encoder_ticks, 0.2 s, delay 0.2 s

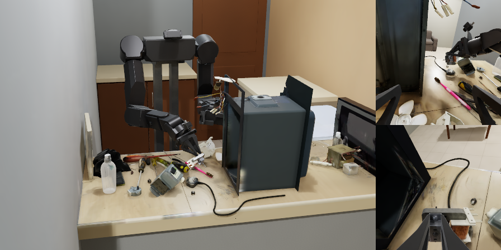R joints -38 0 24 -64 -29 -2 42, 638 -13 135, 72 44 -53, 36 -90 -25, 15. L joints -13 -4 -4 113 13 -10 -12, 391 137 165, 96 -29 -1, -29 -95 14, 99. Camera 2112 -418 816, -91 22 -34, 24 97 0
1617,2050,2318,1317,1715,2024,2530,15,1904,1998,2000,3336,2198,1937,1910,99

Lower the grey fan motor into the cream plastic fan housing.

1706,2084,2260,1154,1603,2079,2559,0,1907,2010,1965,3315,2211,1898,1984,99
